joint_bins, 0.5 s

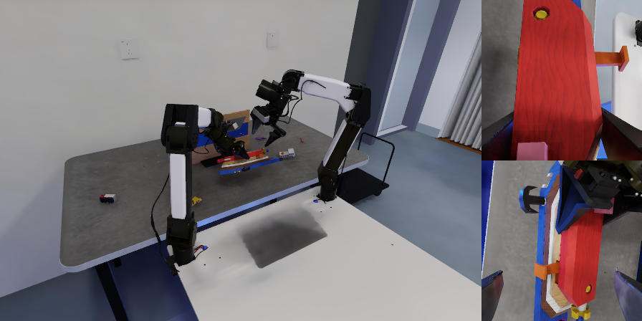R joints 50 73 84 -76 1 -50, 191 -97 235, 25 29 -92, 95 10 29, 77. L joints -41 105 85 -50 40 26, 241 -48 140, -24 -66 -71, -90 -12 42, 54. Camera -577 430 666, 75 -43 -49, -50 -87 0

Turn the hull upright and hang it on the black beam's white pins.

182 103 94 137 200 173 226 112 133 154 101 135 92 38
